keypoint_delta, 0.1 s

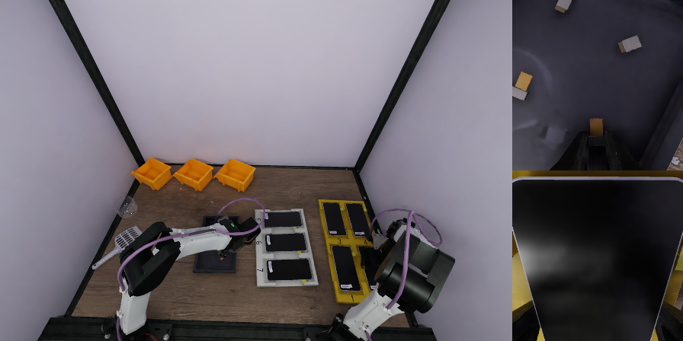R 454 840 304, -1 100 -1, 100 1 -4, 76. L -105 839 391, -22 88 41, 89 1 46, 11. Camera 859, 1 73 69, 100 -1 0

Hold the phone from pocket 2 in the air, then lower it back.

R500489500540500498459498501 L498487499503500501510501506
